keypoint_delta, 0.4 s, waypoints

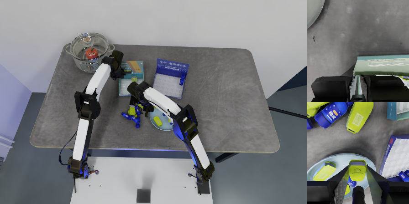R 16 913 468, 28 93 22, 18 -28 94, 31. L -195 923 670, 0 94 34, 100 -1 2, 2. Camera 981, 2 88 47, 100 -2 0

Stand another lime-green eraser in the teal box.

R448490473434460635471449576 L500500500496500500505500500
